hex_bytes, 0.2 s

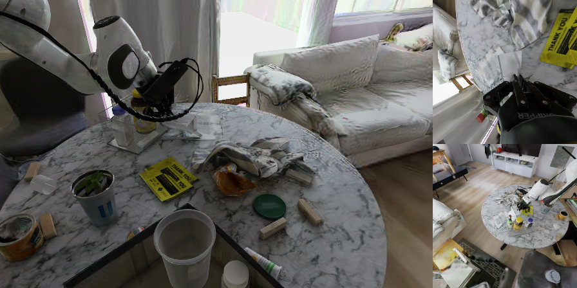R -151 447 795, 31 90 30, -53 43 -73, 11. Camera 571, 1 58 82, 100 -1 0

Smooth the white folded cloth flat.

82D7F16DC7FB80580FFFF
